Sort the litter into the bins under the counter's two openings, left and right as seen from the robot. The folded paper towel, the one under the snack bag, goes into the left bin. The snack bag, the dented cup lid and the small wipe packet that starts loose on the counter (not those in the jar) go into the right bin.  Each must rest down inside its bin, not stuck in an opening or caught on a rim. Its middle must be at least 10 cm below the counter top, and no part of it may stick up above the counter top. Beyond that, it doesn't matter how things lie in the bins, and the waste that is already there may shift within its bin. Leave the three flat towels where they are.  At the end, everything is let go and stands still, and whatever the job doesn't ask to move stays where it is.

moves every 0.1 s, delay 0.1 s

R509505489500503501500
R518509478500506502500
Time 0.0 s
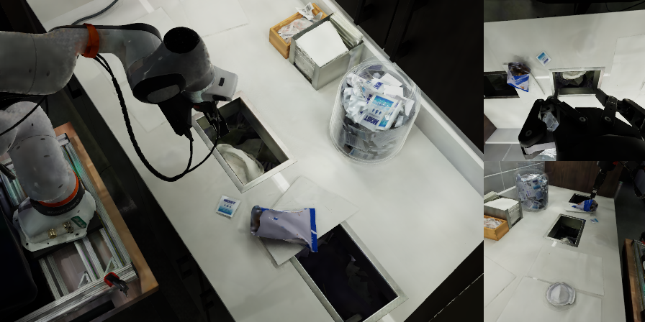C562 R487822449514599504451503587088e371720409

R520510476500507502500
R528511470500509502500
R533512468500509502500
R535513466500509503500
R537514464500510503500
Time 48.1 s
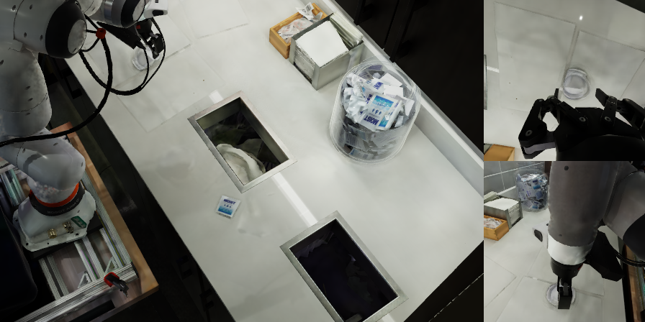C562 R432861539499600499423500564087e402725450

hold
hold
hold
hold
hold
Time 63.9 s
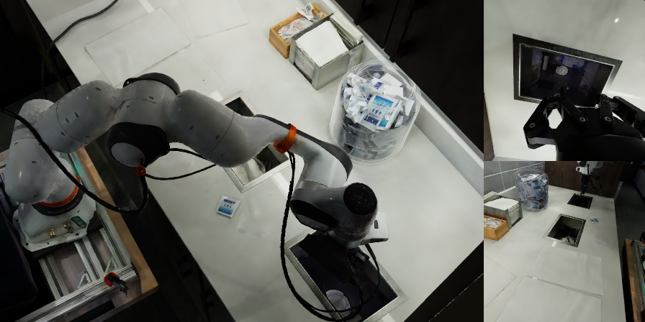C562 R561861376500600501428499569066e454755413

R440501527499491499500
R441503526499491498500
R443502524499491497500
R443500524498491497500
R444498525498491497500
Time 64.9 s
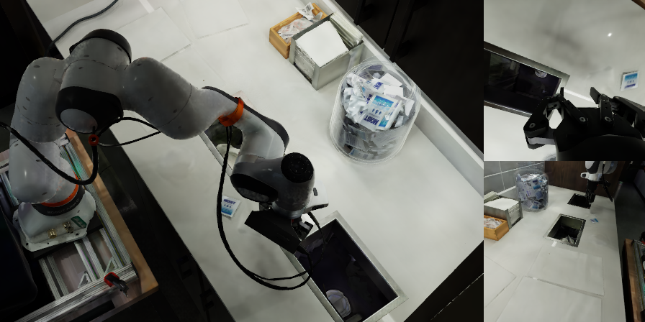C562 R528863394497600500417497556066e433733420

R447498526500491496500
R449497525500491496500
R449497526500491496500
R451497525500491495500
R456497523500492495500
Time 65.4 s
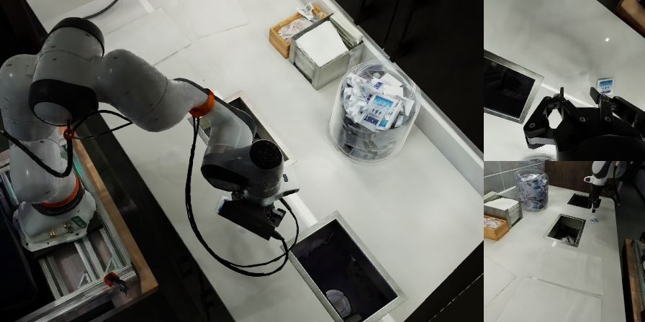C562 R510864404496600500412497548066e421726420

R463496520500494495500
R469496517500495495500
R475496514499496495500
R479496513499497495500
R482497512499497496500
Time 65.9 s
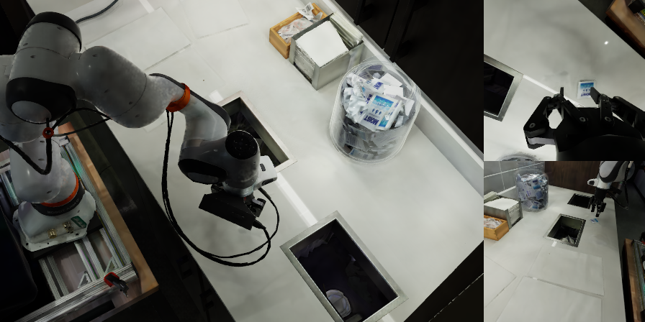C562 R500864409497600500410497543066e413722419

R485497511500498496500
R487497510500498496500
R489497509500498495500
R489497509499498495500
R490497508499498495500
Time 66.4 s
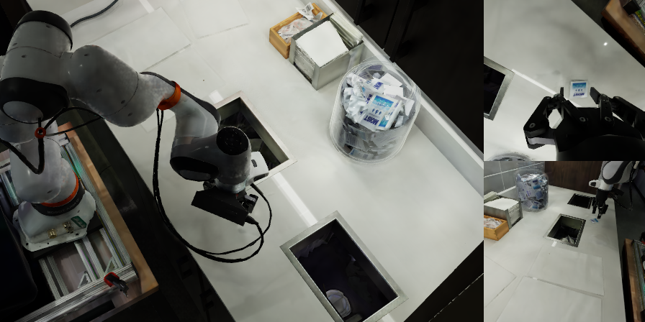C562 R496864411497600500409497541066e410721419

R492496507500499496500
R495496506500499496500
R497496505500499496500
R497497505500499496500
R497497505500499496500
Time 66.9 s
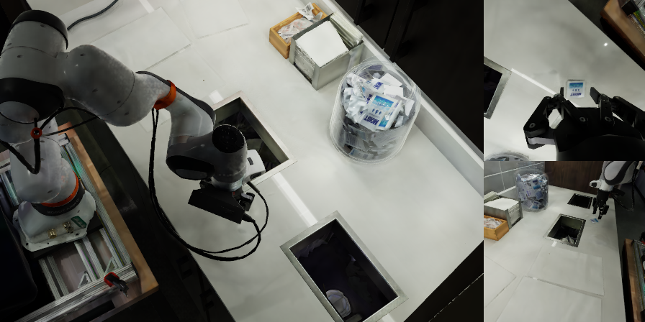C562 R494864412498600500408498540066e408721419

R497497504500500497500
R498498503
R499498502
hold
hold
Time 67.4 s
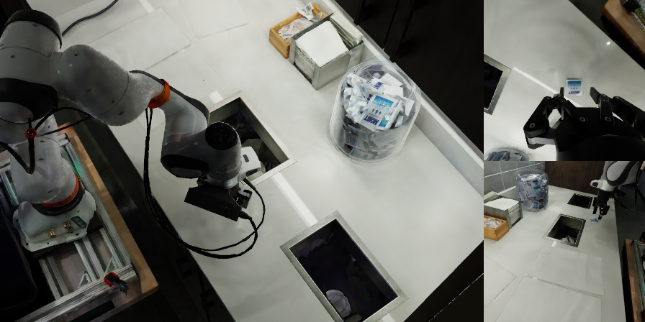C562 R493863413501600500408501540066e406720418

R502501499
R502502499
R502502499
R502502499
R502502499
R502502499
R502502499
R502508499
R502513499
R502514499
R502515500
R502514501
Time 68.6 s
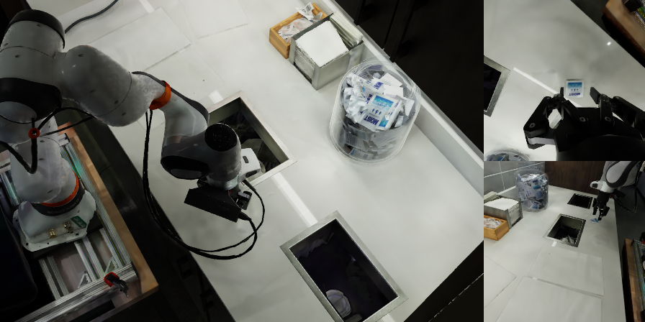C562 R493866413501600499408501540066e408720419

R502513502
R502512503
R502511503
R502510503
R502508503
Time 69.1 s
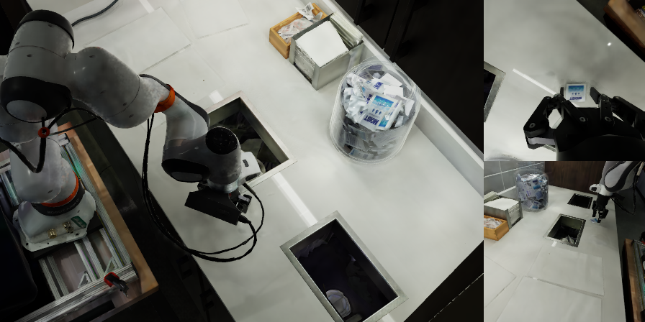C562 R493870412500600498409501540066e411722420

R502507503
R503505503
R503503503
R503502503
R503501503
